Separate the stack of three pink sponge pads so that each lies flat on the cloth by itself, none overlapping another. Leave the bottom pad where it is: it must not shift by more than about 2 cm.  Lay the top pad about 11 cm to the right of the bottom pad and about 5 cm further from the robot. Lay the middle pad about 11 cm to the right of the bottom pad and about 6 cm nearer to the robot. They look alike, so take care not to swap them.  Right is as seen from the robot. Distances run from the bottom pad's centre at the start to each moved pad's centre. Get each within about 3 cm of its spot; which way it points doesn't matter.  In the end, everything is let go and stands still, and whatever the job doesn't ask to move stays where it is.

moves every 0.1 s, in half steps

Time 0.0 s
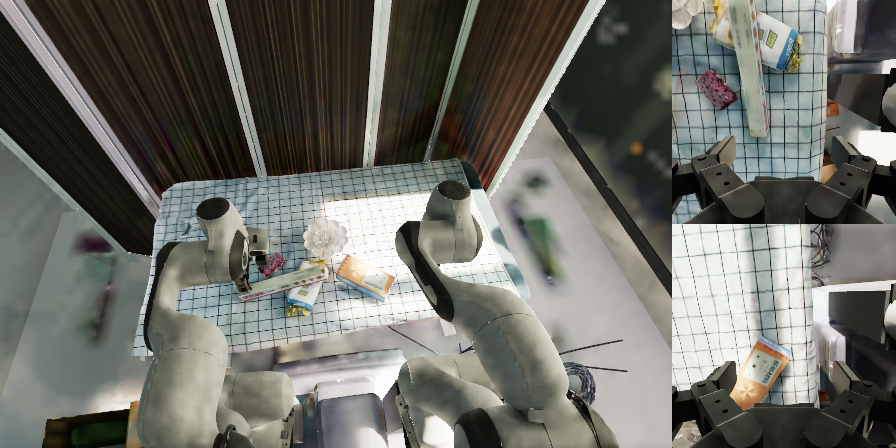C557 R567741368499600498504499400085e575655251 L441739358501600501510501401085e451655241

L501520520500488500500
L503538539500478500500
L505566565498474500500
L506576577498474500500
L505576583500474500500
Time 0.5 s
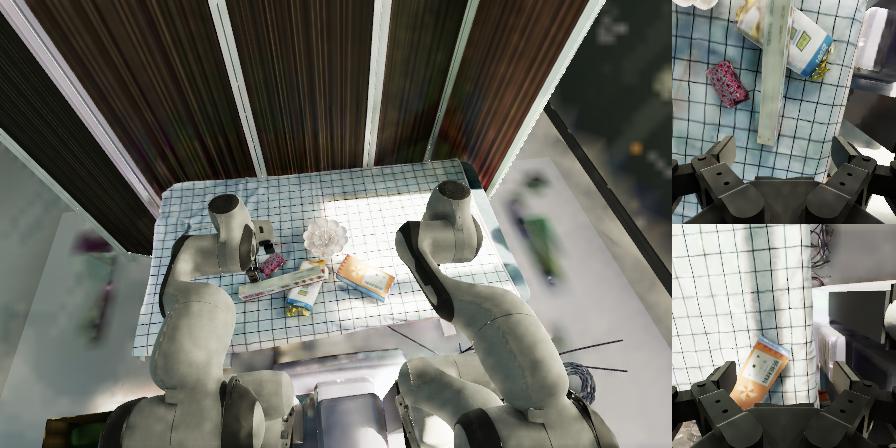C557 R567741368499600498504499400085e575655251 L442753371501600500530500405085e451649258

L505576581500474500500
L506578575500474500500
L506580575500474500500
L504584573500474502500
L503584571500474502500
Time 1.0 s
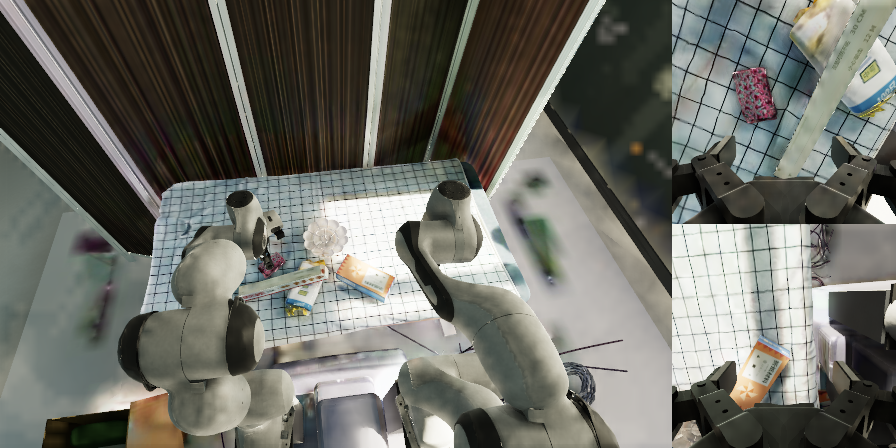C557 R567741368499600498504499400085e575655251 L443774390501600500553500415085e448648288

L502574559500474502500
L502566549500476500500
L501546534500476502500
L501534526500474502500
L500516512500484502500
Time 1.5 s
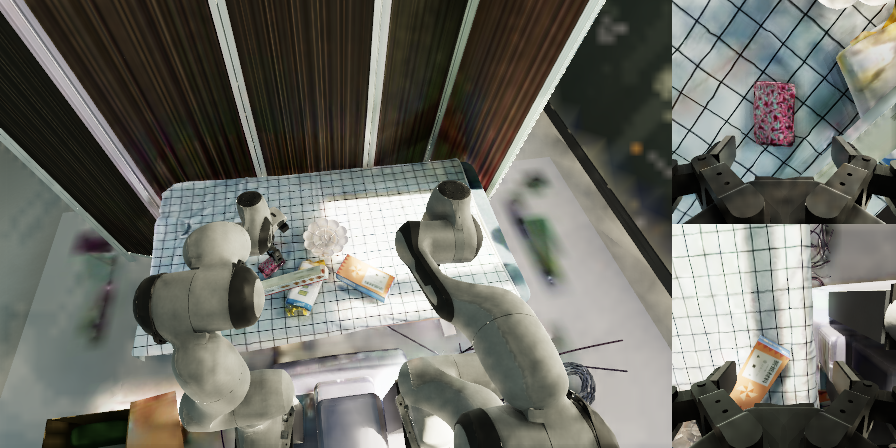C557 R567741368499600498504499400085e575655251 L444787400500600500570500429085e445653306

L499504504
hold
hold
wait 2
L494524503
L489548507500502500500
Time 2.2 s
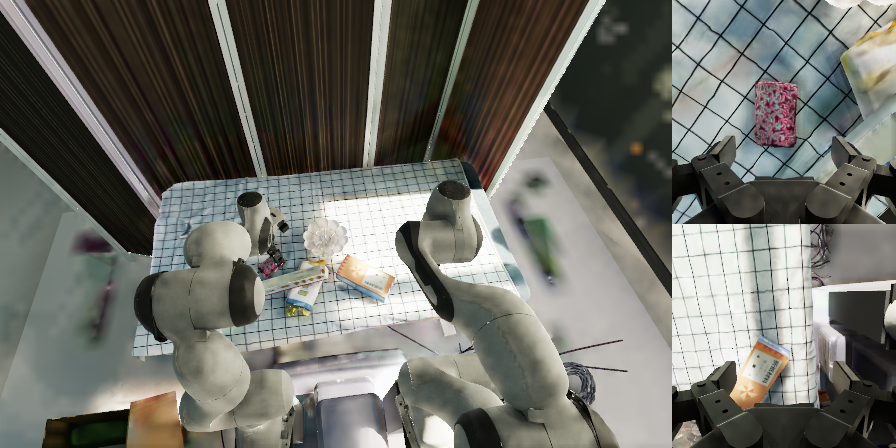C557 R567741368499600498504499400085e575655251 L443790400500600500571500429085e445654308

L487568508
L489568511
L493552509500502500500
L495546507
L497538504
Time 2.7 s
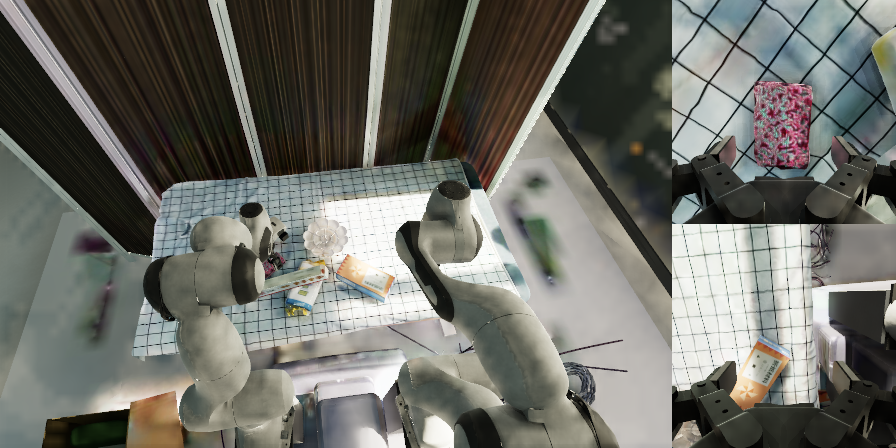C557 R567741368499600498504499400085e575655251 L441805401500600499570500428085e443660319

L499532504
L500520502
L501514504
L500506502
L499502504
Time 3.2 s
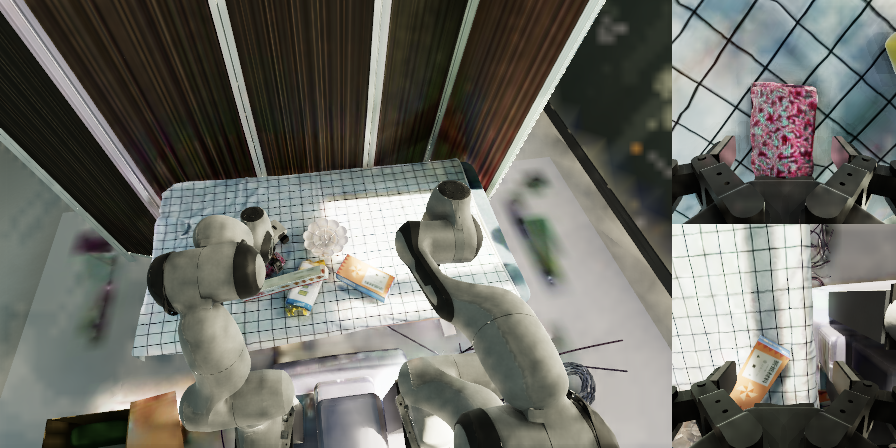C557 R567741368499600498504499400085e575655251 L441809401500600499570500428085e442662323

hold
hold
hold
hold
L500502500500502500460
L500504500500502500460
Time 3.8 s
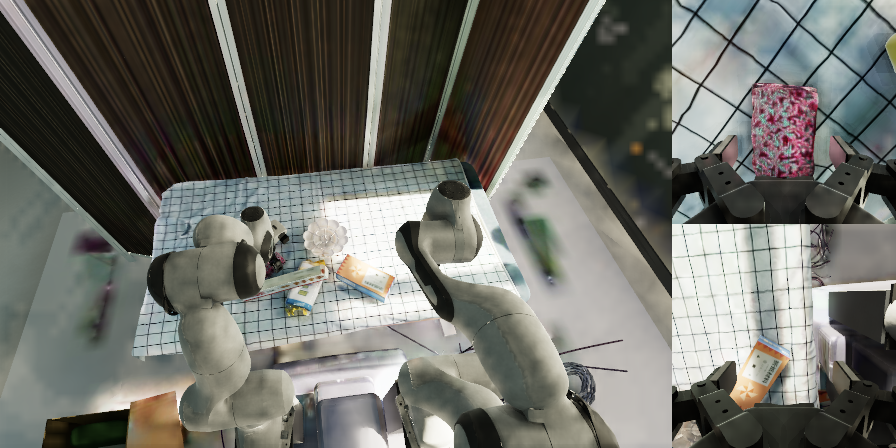C557 R567741368499600498504499400085e575655251 L441809401500600500569500428077e442662323

L500502500500500500460
L500502502502500498460
L500500502502500500460
L500500500500500500460
L500500498500500500460
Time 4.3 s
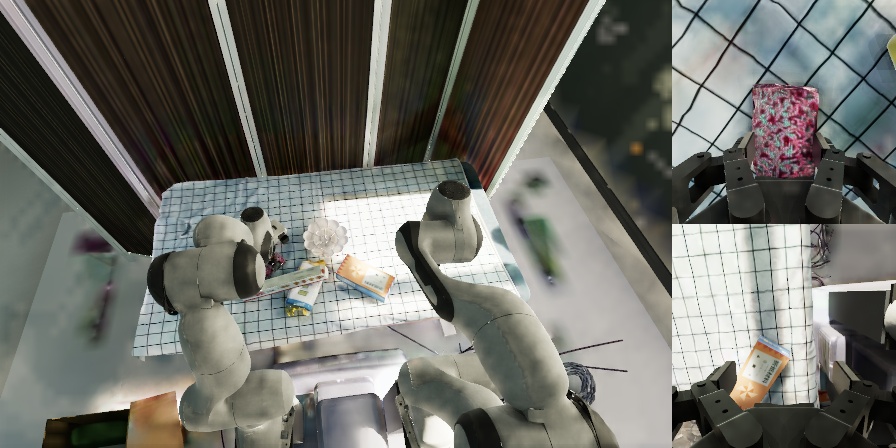C557 R567741368499600498504499400085e575655251 L441809401500600500569500428050e442662323

L500500498500500500460
L500492498500500500460
L500484498
L506466503
L509454507
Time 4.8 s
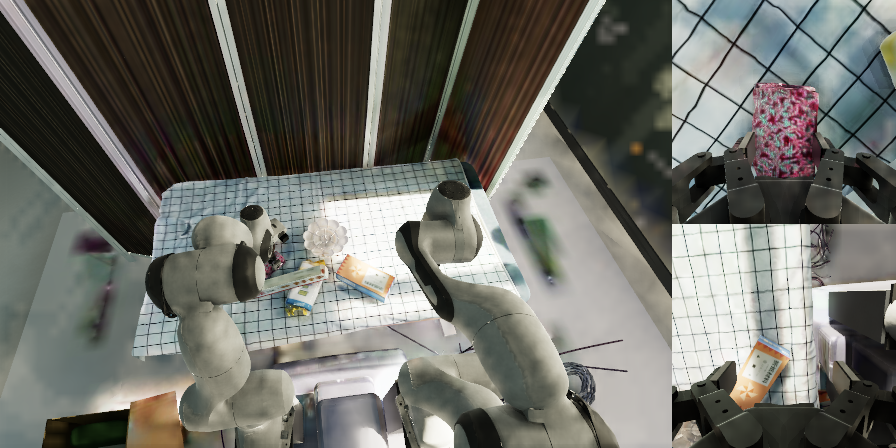C557 R567741368499600498504499400085e575655251 L441805402499600500569501428049e442661321

L509468505
L504490503
L500504500
hold
L499496504
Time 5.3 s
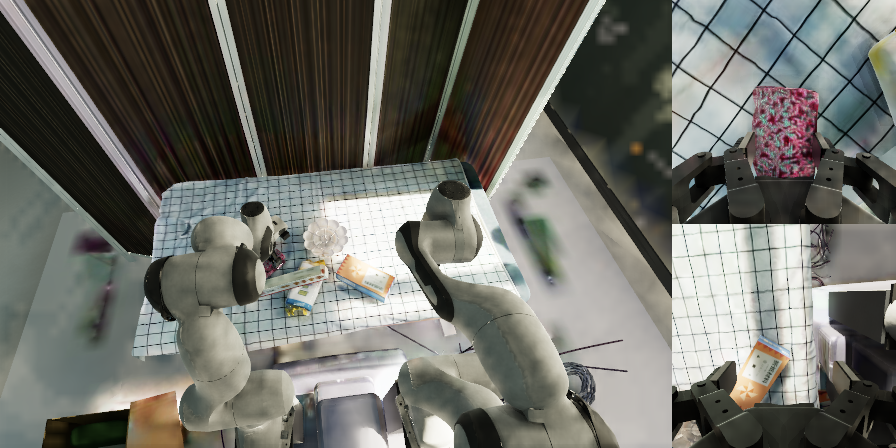C557 R567741368499600498504499400085e575655251 L442803402500600500569500428049e443659319

L500496502
hold
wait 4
L520504517500516500490
L542508536500530500490
L561512555500536500490
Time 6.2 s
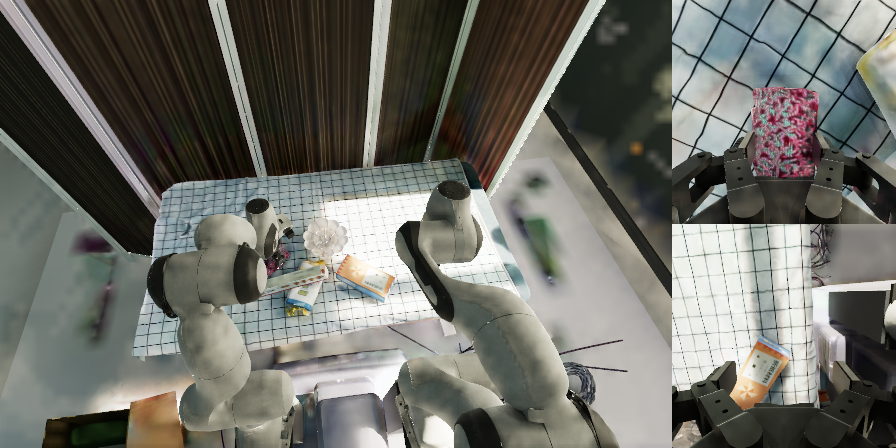C557 R567741368499600498504499400085e575655251 L448803406500600501558500419049e444661321

L563514557498536500490
L556512552498534500490
L548512547500534502490
L539518539500534502490
L534522531500534500490
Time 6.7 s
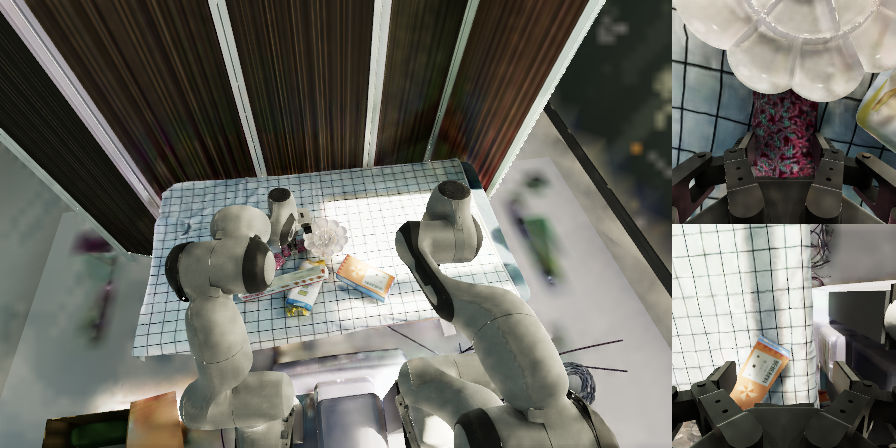C557 R567741368499600498504499400085e575655251 L462806418500600500528500404049e446668330

L519526523500524500490
L508528515500510500490
L501524506
L501518504
L499508504502502502536
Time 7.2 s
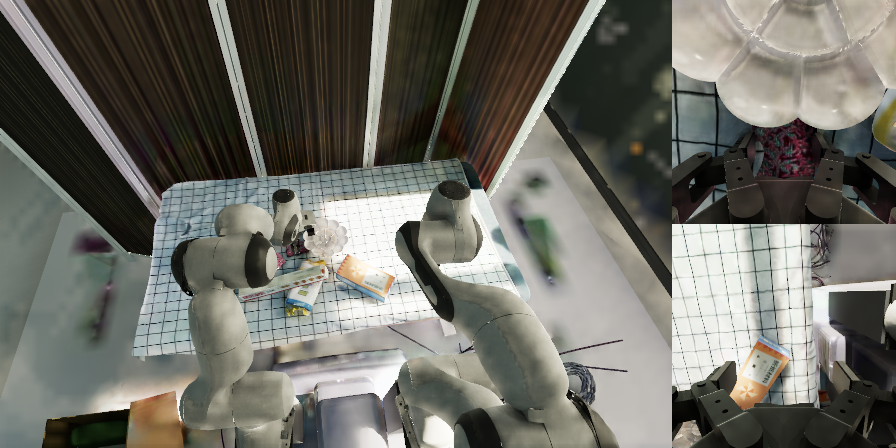C557 R567741368499600498504499400085e575655251 L464811420501600499521499402049e446672334

L499504504502502502536
L500504502502500502536
L498504502500498500528
L498504502500500500519
L498502502500500500509
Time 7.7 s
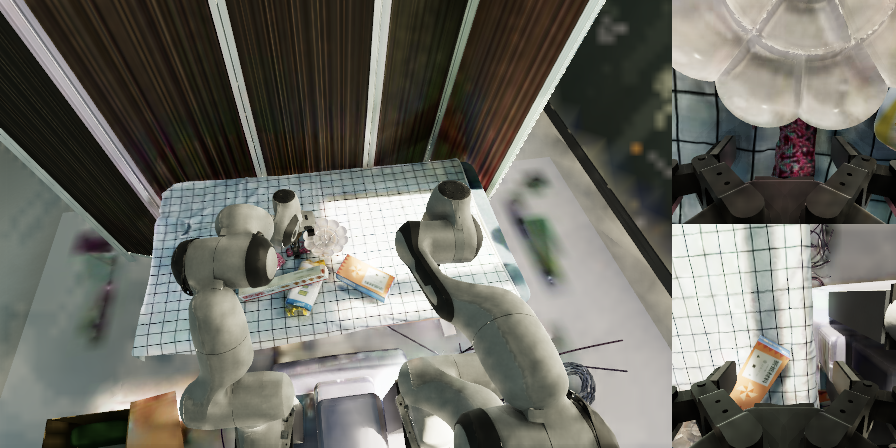C557 R567741368499600498504499400085e575655251 L464812420500600500521500402085e446672334

hold
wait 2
L492482497
L485462492
L464460471500492500500
L450472453500484500500
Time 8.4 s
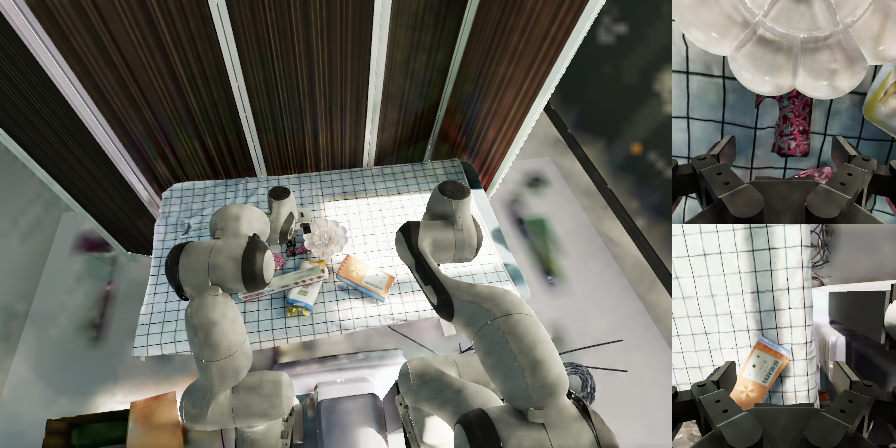C557 R567741368499600498504499400085e575655251 L459806417500600500525500403085e445668330

L447496447500474500500
L451500455500468500500
L463500463500466500500
L464500465500466500500
L470508470500468498500
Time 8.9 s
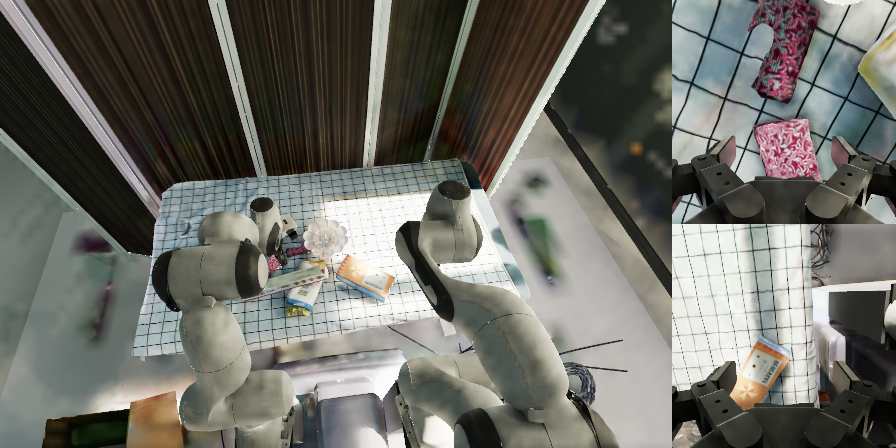C557 R567741368499600498504499400085e575655251 L447806407500600500552500415085e443663324

L475512475500468498500
L486516486502468500500
L493518491500468500500
L503516496500482500500
L502512500
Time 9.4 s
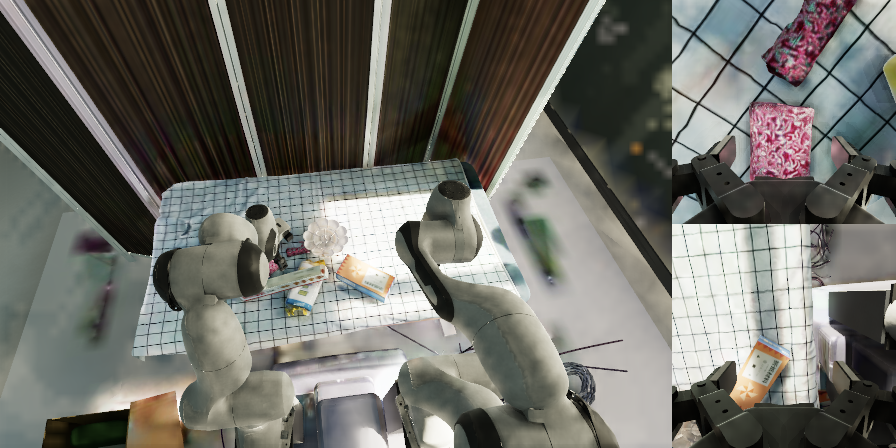C557 R567741368499600498504499400085e575655251 L444810404500600500571500429085e444664325

L498504502
hold
hold
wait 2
L500500500500500500460
L500502500500500500460
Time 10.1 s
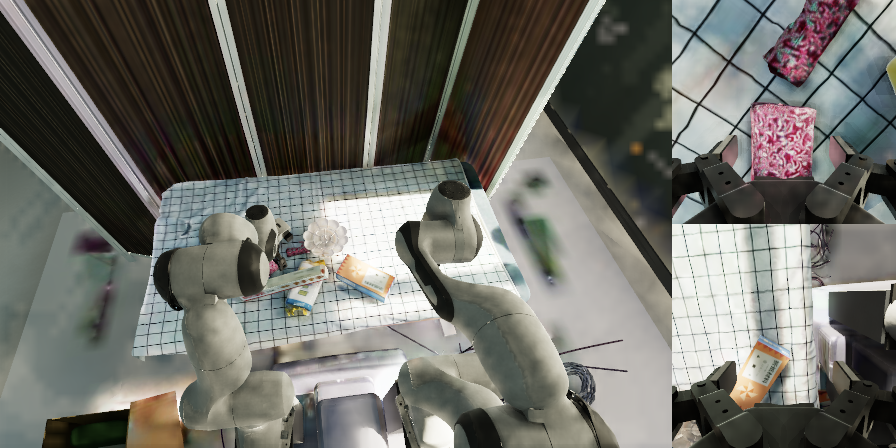C557 R567741368499600498504499400085e575655251 L444810404500600500571500429077e444664325

L500502500500500500460
L500500500500500500460
L500500500500500500460
L500500498500500500460
L502502498500500500460
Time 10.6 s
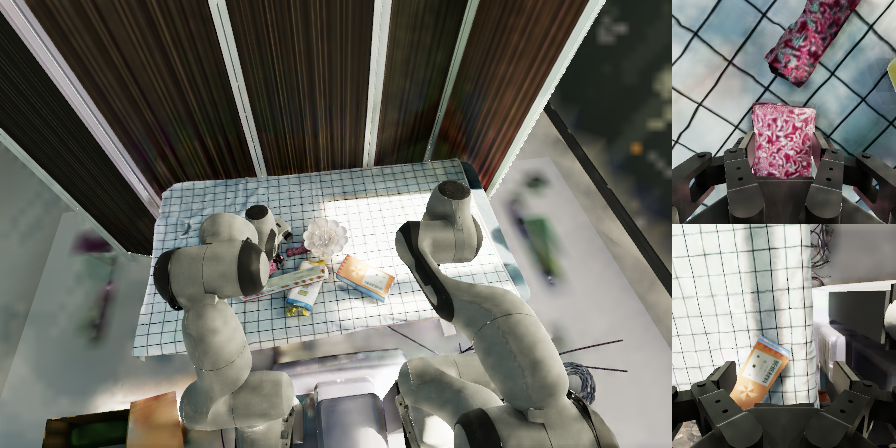C557 R567741368499600498504499400085e575655251 L444810404500600500571500429049e444664325

L502500498500500500460
L502494498500500500460
L500486498
L503476496
L504470497
